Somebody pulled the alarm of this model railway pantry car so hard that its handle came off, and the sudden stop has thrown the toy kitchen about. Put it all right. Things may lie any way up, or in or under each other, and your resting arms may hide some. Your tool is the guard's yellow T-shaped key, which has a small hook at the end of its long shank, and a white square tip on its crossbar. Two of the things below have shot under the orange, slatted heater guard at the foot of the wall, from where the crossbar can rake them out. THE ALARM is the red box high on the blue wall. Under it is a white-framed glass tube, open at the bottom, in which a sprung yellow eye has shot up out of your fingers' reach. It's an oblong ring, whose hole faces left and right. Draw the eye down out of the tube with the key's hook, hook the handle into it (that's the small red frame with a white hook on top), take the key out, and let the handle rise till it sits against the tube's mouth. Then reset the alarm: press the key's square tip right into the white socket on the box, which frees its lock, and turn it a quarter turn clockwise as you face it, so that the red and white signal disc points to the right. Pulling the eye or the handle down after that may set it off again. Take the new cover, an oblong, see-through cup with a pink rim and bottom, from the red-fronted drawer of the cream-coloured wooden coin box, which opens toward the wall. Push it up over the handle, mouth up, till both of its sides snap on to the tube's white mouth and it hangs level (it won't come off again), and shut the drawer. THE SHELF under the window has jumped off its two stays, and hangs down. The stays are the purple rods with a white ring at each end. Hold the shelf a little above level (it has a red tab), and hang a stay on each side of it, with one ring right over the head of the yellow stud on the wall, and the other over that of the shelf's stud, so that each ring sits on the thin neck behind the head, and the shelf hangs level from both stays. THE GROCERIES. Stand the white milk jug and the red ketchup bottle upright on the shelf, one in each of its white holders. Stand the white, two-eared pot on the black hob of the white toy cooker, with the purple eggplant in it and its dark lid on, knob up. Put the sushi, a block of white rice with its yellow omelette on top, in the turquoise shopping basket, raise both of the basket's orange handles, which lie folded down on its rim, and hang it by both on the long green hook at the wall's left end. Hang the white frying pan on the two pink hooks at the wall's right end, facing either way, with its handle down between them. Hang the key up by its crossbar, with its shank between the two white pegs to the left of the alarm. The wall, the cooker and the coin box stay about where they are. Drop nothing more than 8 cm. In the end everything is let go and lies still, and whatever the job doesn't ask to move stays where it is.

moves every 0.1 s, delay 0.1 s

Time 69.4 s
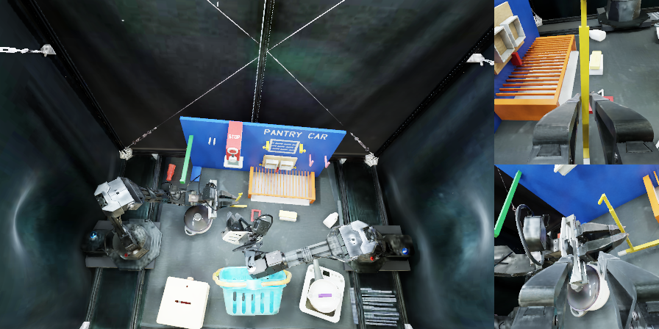C563 R502757330471532590575566501026 L508783353598518506505507400007

R491491509500497510500 L490507528499494494493
R488489509500497513500 L492507532499495495493
R488488510500497512500 L494505534500495495493
R486488510499495514500 L496502535500497497493
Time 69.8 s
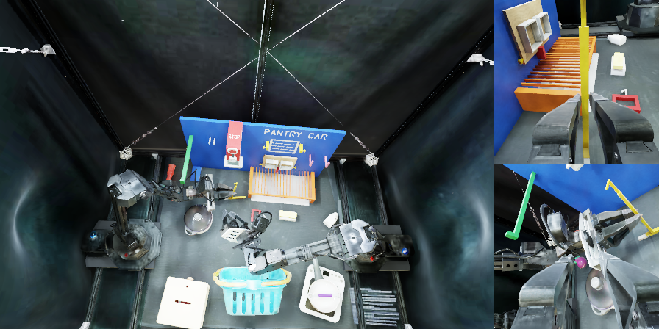C563 R498754332463528588565576503026 L505786364598511514513505401007

R482486509498493517500 L500500534
R480485509497492518500 L501500535
R480484508497491518500 L500499537
R481485506496491518500 L499500524
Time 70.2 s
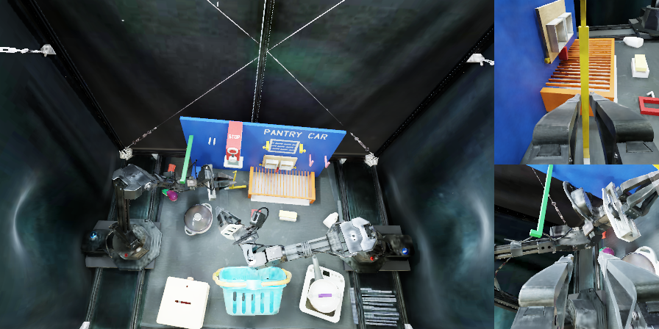C563 R489751333448521583544590505026 L505786378598509515515505401007

R481486505496490517500 L499499511
R481486503495489516500 L499499502
R482487502494489515500
R484488500493488515500
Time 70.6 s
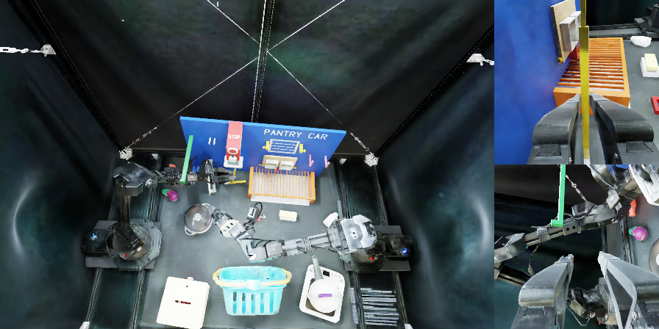C563 R482747332434515573523597501026 L505786381598509515515505401007

R484489499492487514500
R485492498491487512500
R486493497490487511500
R488495496489487509500
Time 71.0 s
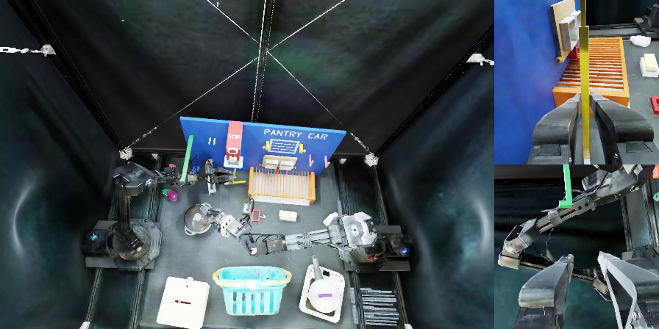C563 R475746330421512560507599490026 L505787381598509515515505401007

R489497495488486508500
R492499495488487506500
R495500497489489504500
R497501497491491502500
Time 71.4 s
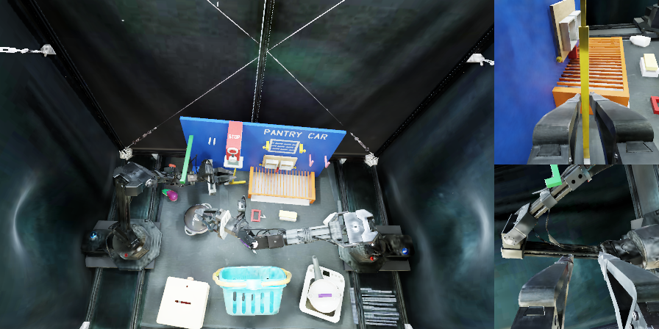C563 R471747326411513544502597474026 L505787381598509515515505401007

R499501498493493501500
R500501499493495500500
R501501500493495501500
R501501501493495501500
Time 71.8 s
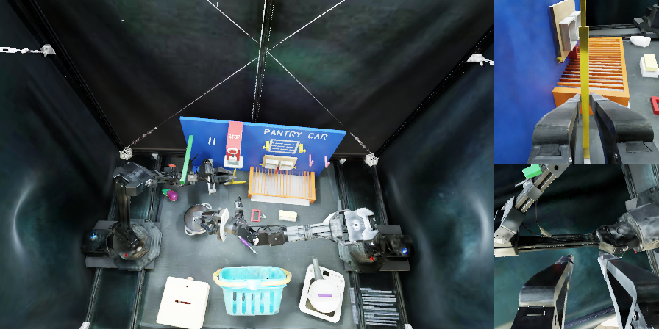C563 R469750323408517535504593464026 L505786381598509515515505401007

R502499503495497500500
R503497505
R503495505
R503495505
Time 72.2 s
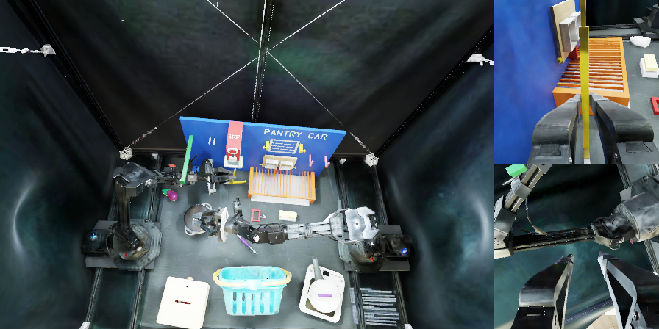C563 R469751323407519530505592461026 L505786381598509515515505401007

R503495506
R503496506
R502498504
hold
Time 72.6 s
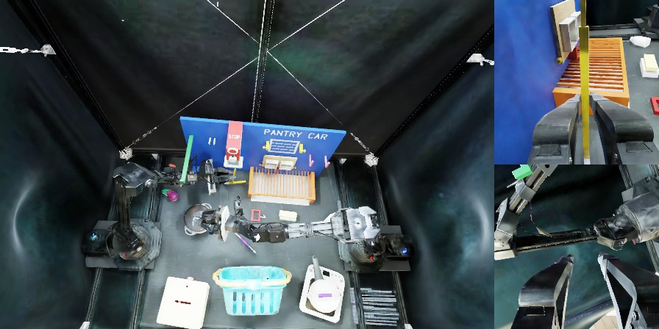C563 R470750324407518531505592460026 L505786381598509515515505401007

hold
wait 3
R500507496494496499500
R500514492487492498500
R502520491484490495500
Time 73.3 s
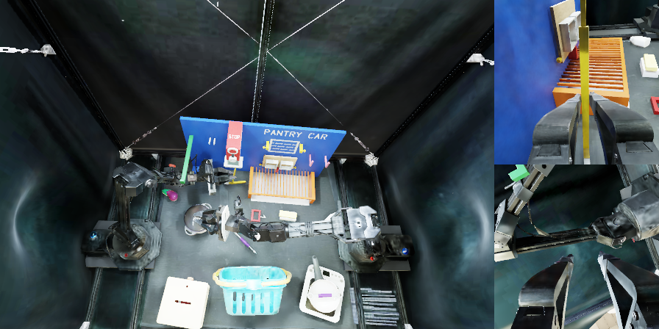C563 R470751323406520528506589456026 L505786381598509515515505401007

R504522492484491493500
R507524493483492491500
R509526493483493490500
R511528495483495488500
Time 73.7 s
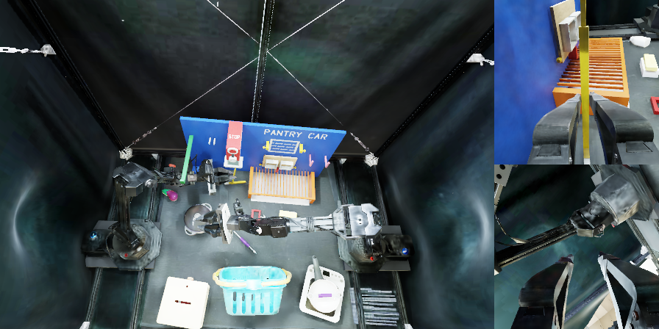C563 R472760320407534511520575437026 L505786381598509515515505401007

R513528497483497487500
R516529498483499486500
R518529500485500485500
R521529501488500484500
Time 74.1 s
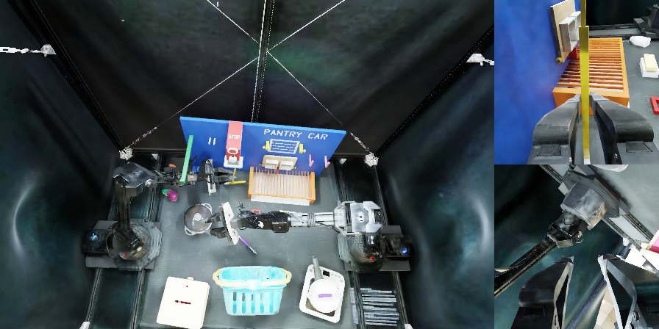C563 R477768319412548501531557424026 L505786381598509515515505401007

R523531503488501483500
R524530505488504483500
R525530506488505483500
R527528506489506483500
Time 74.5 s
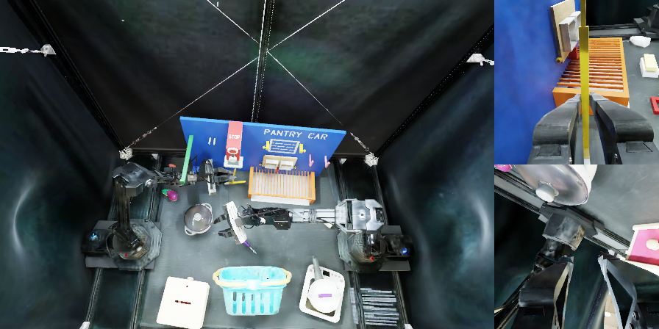C563 R484778320424564495538538416026 L505786381598509515515505401007

R529528508489508482500
R530526510490509482500
R531525511491509482500
R532525512492510482500
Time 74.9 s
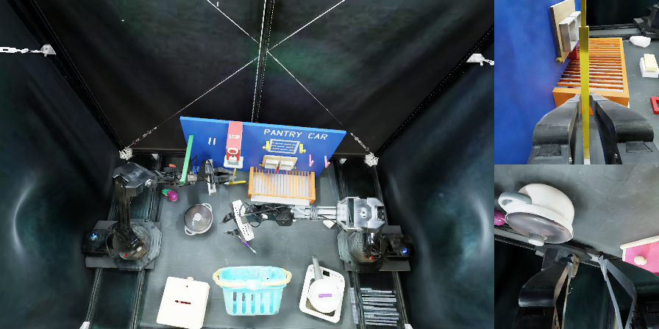C563 R496788324440580492535517408026 L505786380598509515515505401007

R533524513493512482500
R534522513494513482500
R535522513494513483500
R535520514495513483500
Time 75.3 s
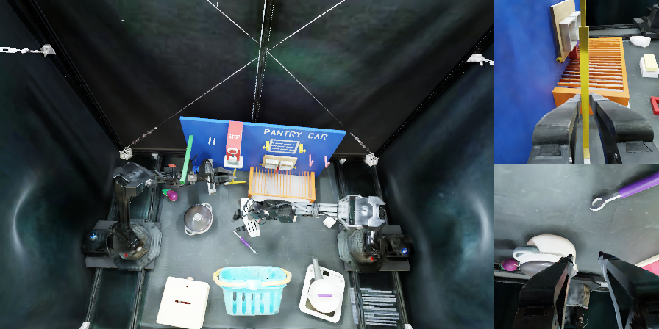C563 R507795329457590494522504403026 L505786380598509515515505401007

R536518515496514483500
R524513509498509488500
R522512507498508489500
R523511507498509489500
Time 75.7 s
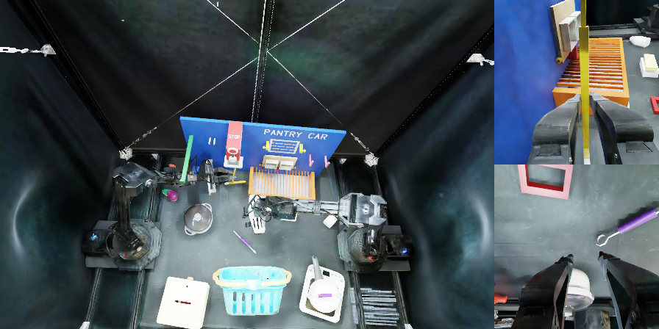C563 R516798333469595496511500401026 L505786380598509515515505401007

R524511508498510489500
R517509506499507493500
R514507504499506494500
R513507503499506494500
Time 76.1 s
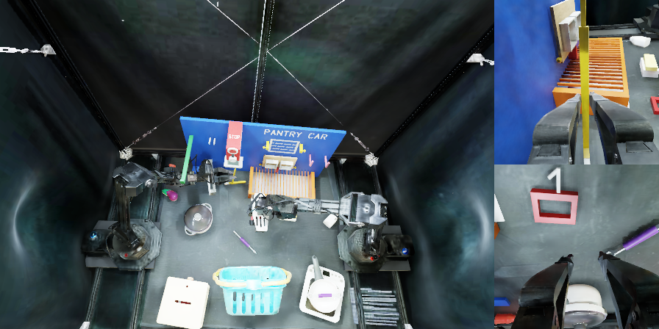C563 R522800336478597498503499400026 L505786380598509515515505401007

R513507504499506493500
R513507503499505494500
R511507503499505495500
R511506503499505495500
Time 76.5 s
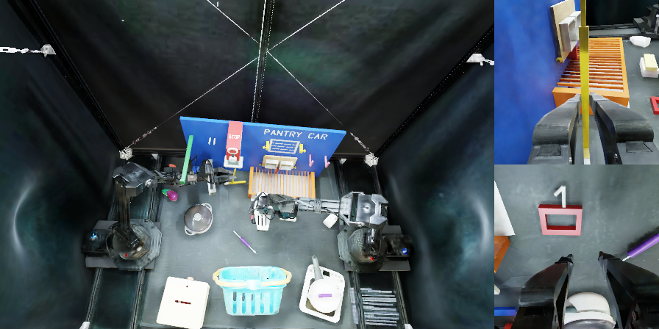C563 R525801338483599500497499400026 L505786380598509515515505401007

R511506503499505495500
R510506502499505495500
R507506500499504496500
R505506498499502497500
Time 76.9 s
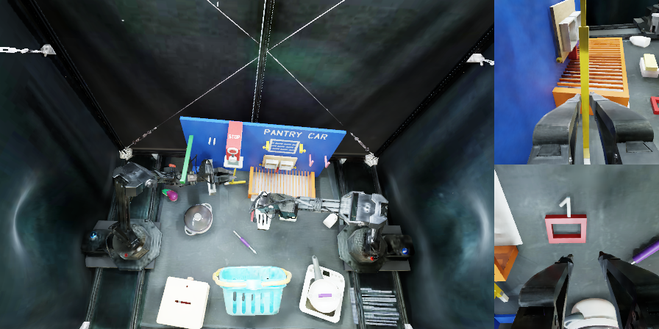C563 R528801339487599501493500400026 L505786380598509515515505401007

R503505498
R503505498
R503505498
R503505498
R502505498
R502504498
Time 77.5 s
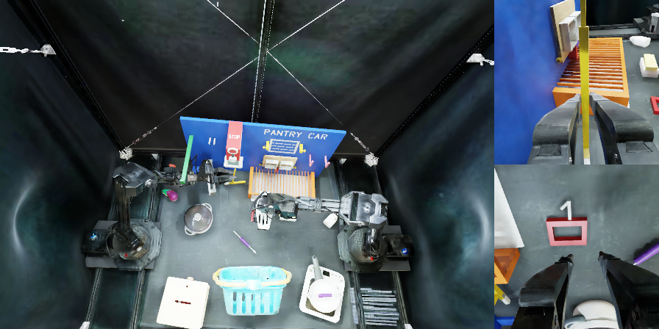C563 R528802339488599501492500400026 L505786380598509515515505401007

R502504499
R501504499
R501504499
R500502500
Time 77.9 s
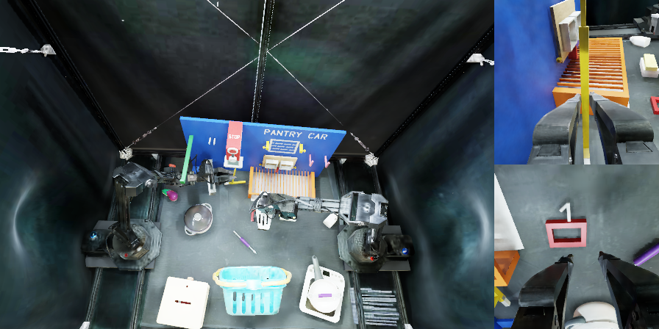C563 R529802339488599500492499400026 L505786380598509515515505401007

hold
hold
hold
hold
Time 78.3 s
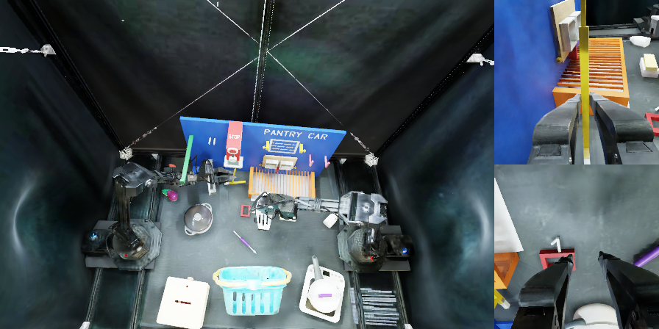C563 R529803339489599500492499400026 L505786380598509515515505401007

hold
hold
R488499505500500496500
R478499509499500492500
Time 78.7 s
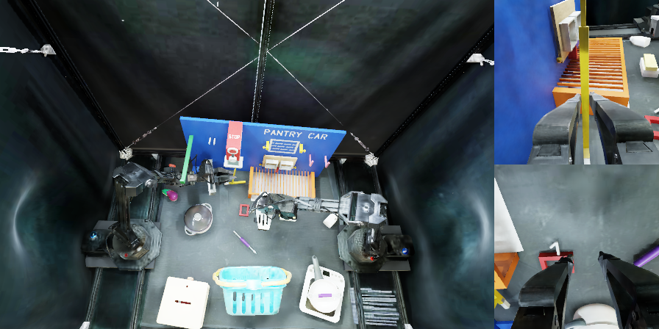C563 R528803339490599500492499400026 L505786380598509515515505401007

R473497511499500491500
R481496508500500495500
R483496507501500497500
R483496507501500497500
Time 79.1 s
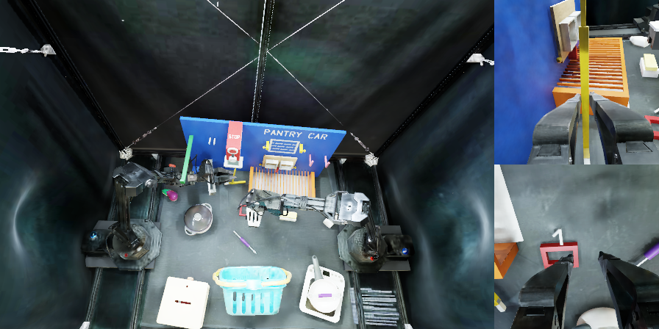C563 R522803341499600499491499400026 L505786380598509515515505401007

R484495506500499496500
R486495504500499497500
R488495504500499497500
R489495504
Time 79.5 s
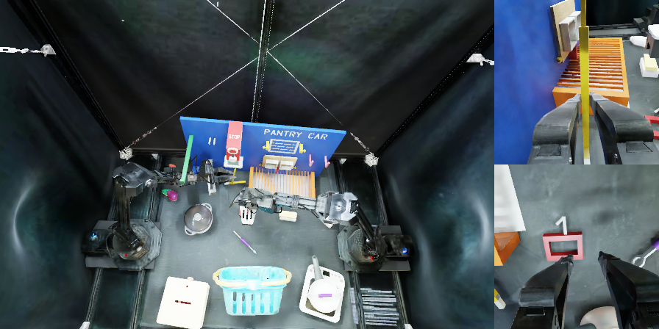C563 R517803343506600498491499400026 L505786380598509515515505401007

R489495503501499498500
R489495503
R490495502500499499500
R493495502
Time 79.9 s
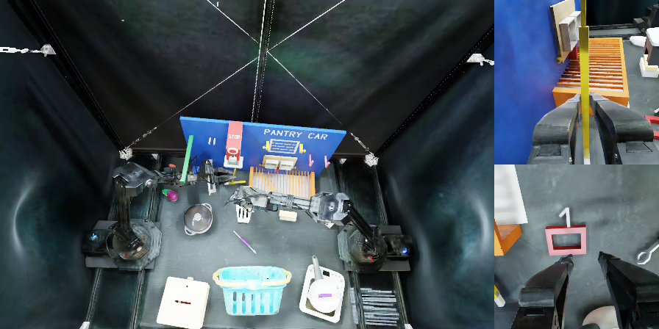C563 R514803345509600498491499400026 L505786380598509515515505401007

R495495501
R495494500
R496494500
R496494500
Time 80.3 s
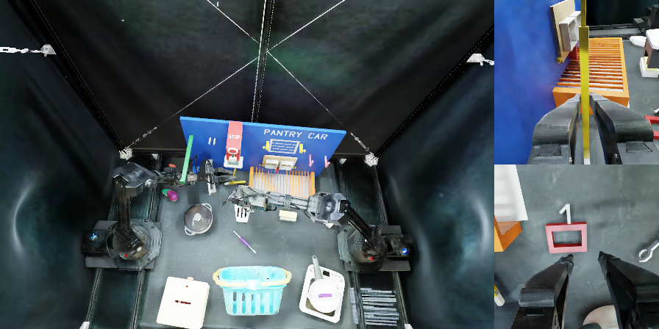C563 R514804345510600498491499400026 L505786380598509515515505401007

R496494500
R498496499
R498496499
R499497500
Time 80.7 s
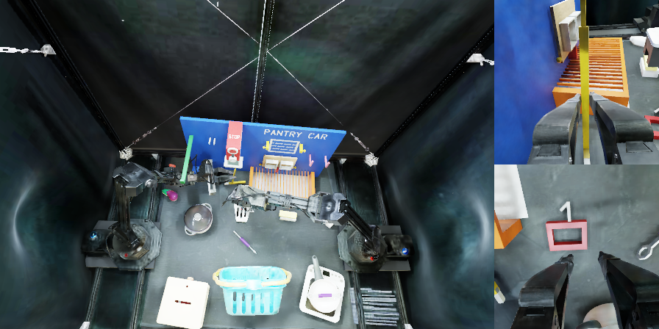C563 R513803345509600498492499400026 L505786380598509515515505401007

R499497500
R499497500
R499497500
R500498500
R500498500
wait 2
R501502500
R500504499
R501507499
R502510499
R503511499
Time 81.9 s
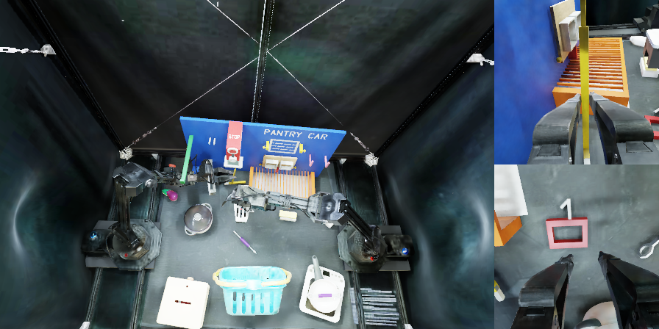C563 R513804345507600499492499400026 L505786380598509515515505401007

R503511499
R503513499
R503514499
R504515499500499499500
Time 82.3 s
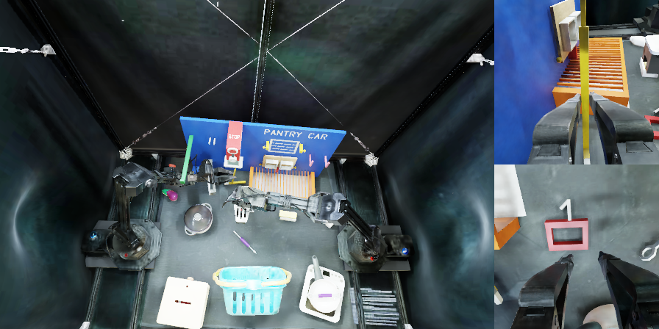C563 R513805345507600499492499400026 L505786380598509515515505401007

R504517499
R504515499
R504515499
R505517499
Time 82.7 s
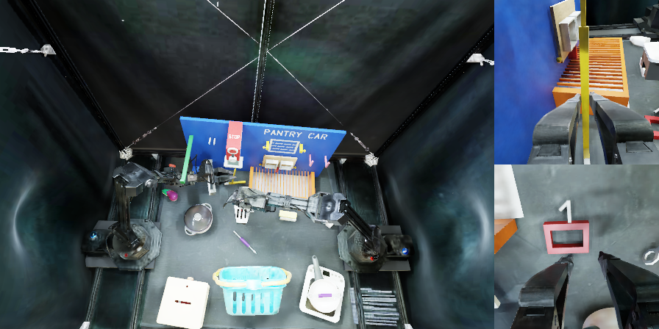C563 R513807345506600499492500400026 L505786380598509515515505401007

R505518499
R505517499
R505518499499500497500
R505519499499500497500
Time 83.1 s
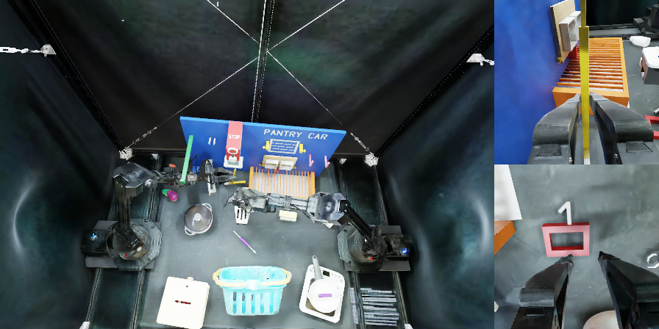C563 R513809345505600499492500400026 L505786380598509515515505401007

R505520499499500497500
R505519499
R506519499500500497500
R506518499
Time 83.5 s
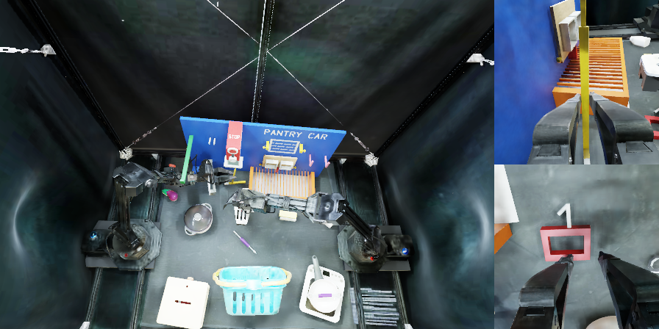C563 R513812345505600499493500400026 L505786380598509515515505401007

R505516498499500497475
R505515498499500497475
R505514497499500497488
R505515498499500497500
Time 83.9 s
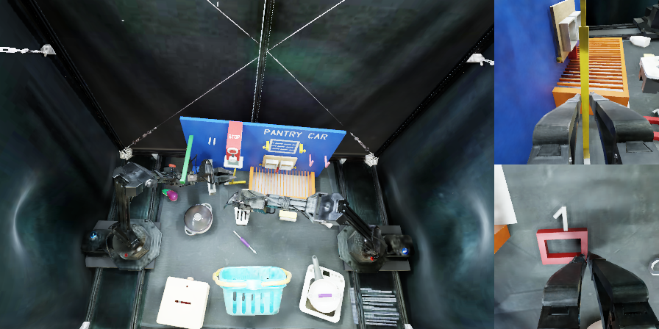C563 R513812345505600499493500400000 L505786380598509515515505401007

R505515499499500497500
R505515499499500497500
R500500500500500500500
hold
R501500500
R501499500
hold
R502496500500500499514
R503492500500500499507
R505493501499499498521
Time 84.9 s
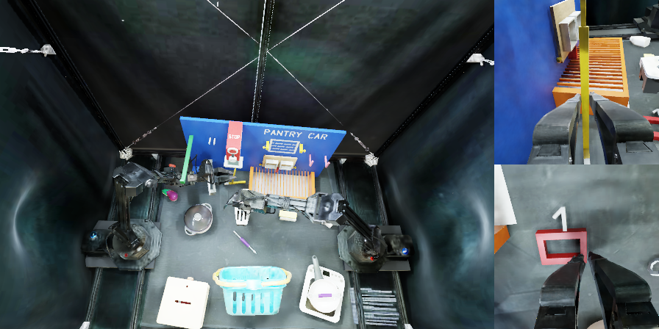C563 R513812345506600499493499400006 L505786380598509515515505401007

R505495502499499498516
R503494503499499499510
R501495503
R500495504
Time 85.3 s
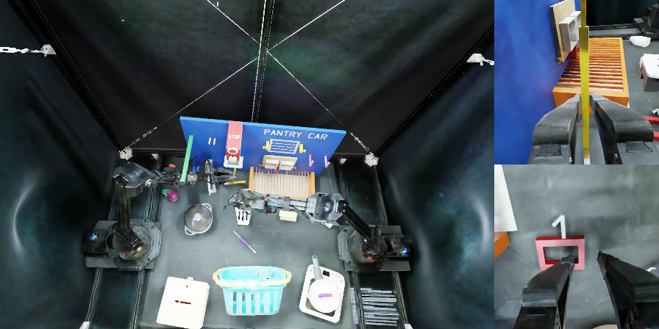C563 R515812344509600498495498400024 L505786380598509515515505401007

R499495504
R499495504
R499495504
R498495503
R499496502
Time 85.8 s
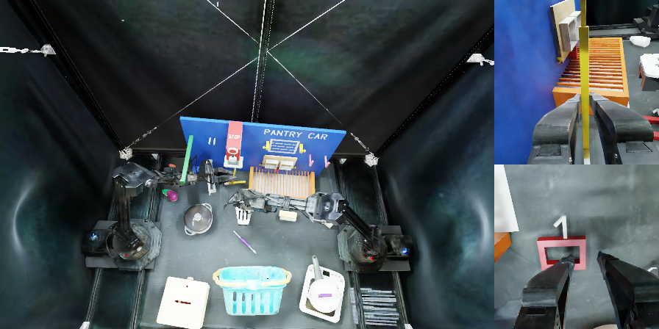C563 R515811345509600497494498400024 L505786380598509515515505401007

R499497501
R499498501
hold
hold
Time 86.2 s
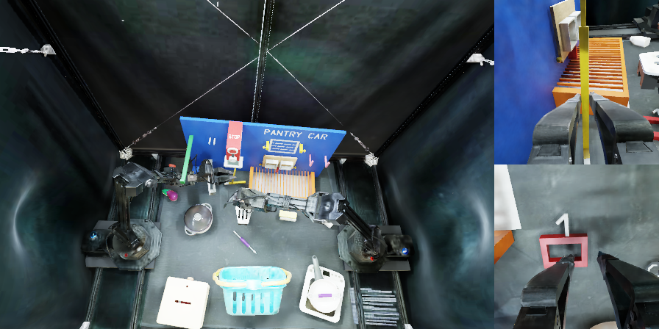C563 R515811345509600498494498400024 L505786380598509515515505401007

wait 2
R500503500
R499506501500500501500
R499508502
R501509501501500501500
R503510500
R504511499
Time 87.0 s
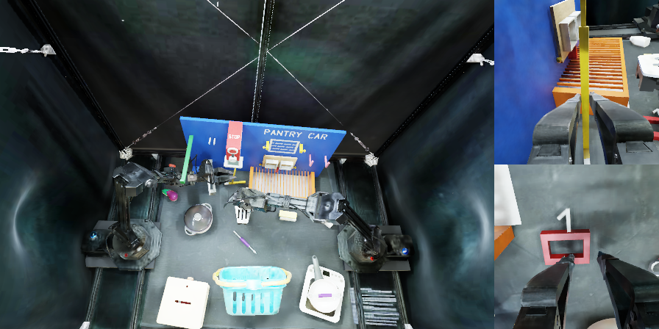C563 R513812346506600498494499400024 L505786380598509515515505401007

R504510499
R504511499
R505513499
R500500500500500500500
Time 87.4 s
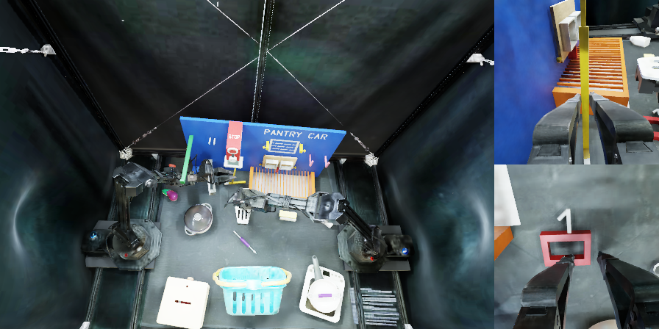C563 R513812346505600499494499400024 L505786380598509515515505401007

R500500500
hold
hold
R500502500500500500477
R501502500500500500477
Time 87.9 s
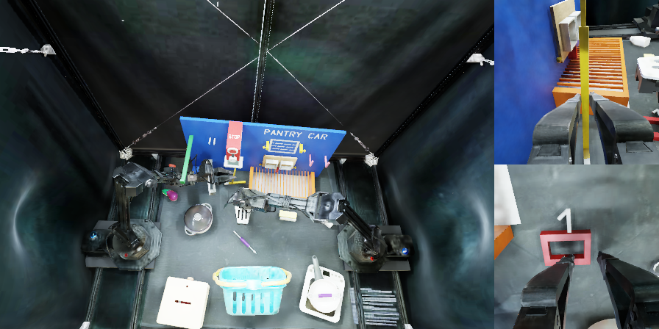C563 R513812346505600499494499400017 L505786380598509515515505401007

R500502500500500500490
R501502500
R501502500
R501502500
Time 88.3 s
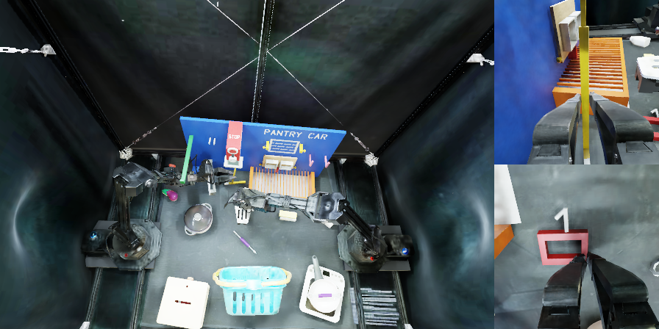C563 R513812346504600499494499400000 L505786380598509515515505401007

R501502500
R501502500
R501502500
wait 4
R501502499
hold
hold
R501498500500500500514
R502494499500500499506
R504494500499501497522
R506493501499501495518
R502493502499501497512
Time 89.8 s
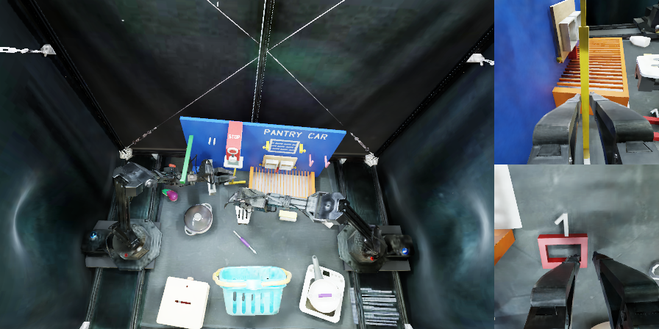C563 R515811346508600498494498400024 L505786380598509515515505401007

R500497501
R498502500
R497505500
R497507500
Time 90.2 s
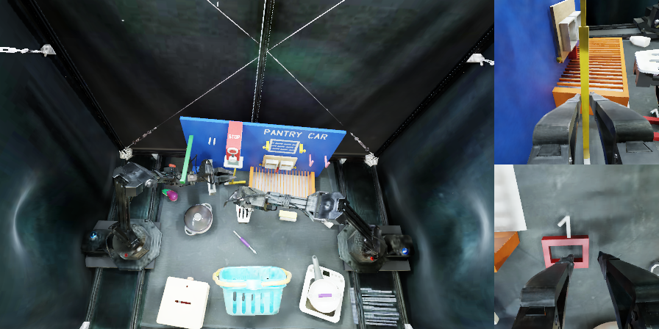C563 R515811346509600497494498400025 L505786380598509515515505401007

R497509500
R498508500
R498508500
R500506499
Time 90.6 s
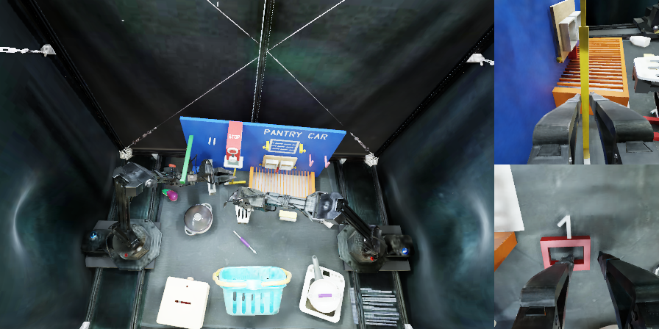C563 R514813347508600498494498400025 L505786380598509515515505401007

R501504499
R501503499
R501503499
R500503499
R501503499
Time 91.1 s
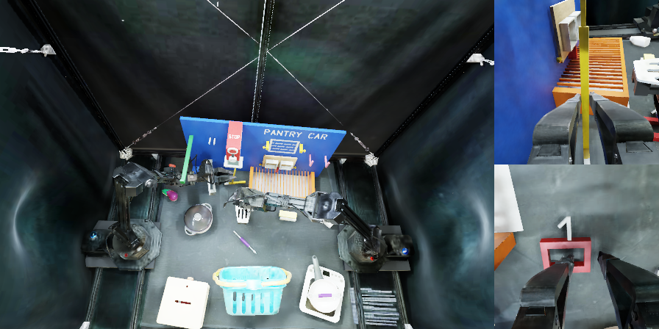C563 R514814347509600498494498400025 L505786380598509515515505401007

R501502499
hold
hold
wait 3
R499500499500500500476
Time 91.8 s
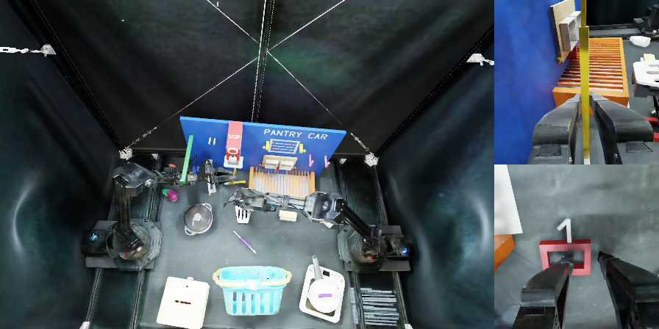C563 R515814346509600497494498400025 L505786380598509515515505401007

R499500499500500501476
R499499499500500501488
R500500500500500500495
R500499500500500500496
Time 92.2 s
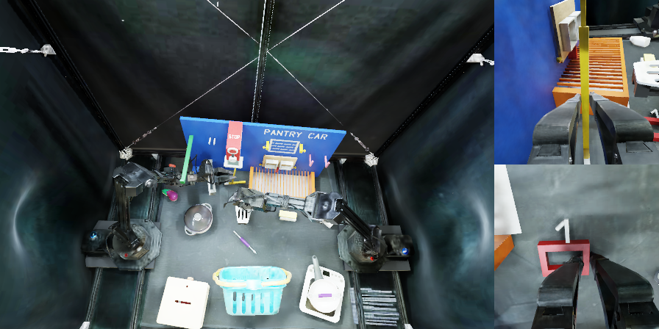C563 R515814346509600497493498400006 L505786380598509515515505401007

R500500500500500500495
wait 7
R500487500 L500494502
R500475500 L499489502501501500493
R499464500 L500483503
R496455501 L501480504
R494464502501500503496 L502479505
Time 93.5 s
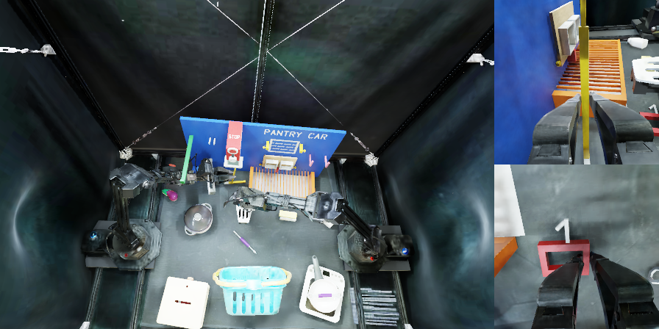C563 R516808346512599496493497400006 L505783380599510514514505401007

R494476502501500503496 L502481505
R495484502501500503496 L502483504
R495486502501500503496 L502488503
R495487502501500503496 L503489503
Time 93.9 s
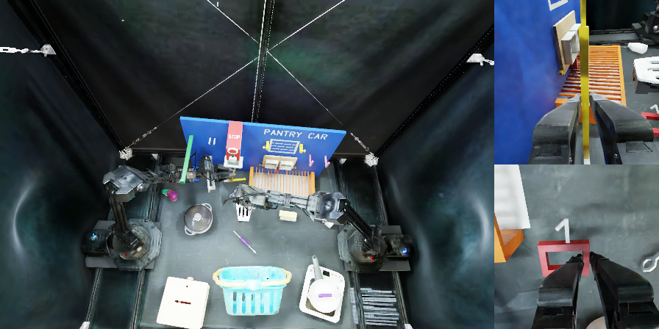C563 R516805346512599497493497400006 L505778381598510515514505401007

R496488501 L503488503
R498493501 L503487503
R498496501 L504486503
L503488502
